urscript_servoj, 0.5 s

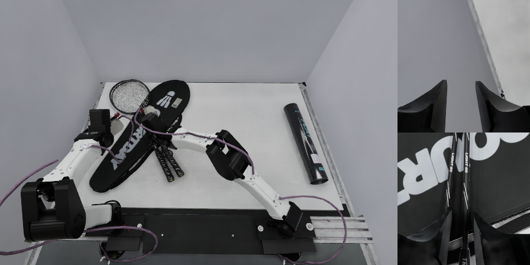R joints 54 149 121 -10 17 13, 401 215 22, 67 46 -59, 58 -81 3, 23. L joints 4 72 43 -23 -35 52, 275 449 147, 47 62 -63, -36 -52 -78, 37. Camera -163 -7 854, 57 1 -82, 1 -100 -1
servoj([0.9362, 2.5975, 2.1054, -0.1703, 0.2972, 0.2292]) # right
rq_move(188) # right
servoj([0.0710, 1.2511, 0.7517, -0.3971, -0.6131, 0.9062]) # left
rq_move(144) # left

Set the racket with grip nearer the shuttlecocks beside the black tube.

servoj([0.9345, 2.6263, 2.1199, -0.1926, 0.2937, 0.2311]) # right
rq_move(190) # right
rq_move(147) # left
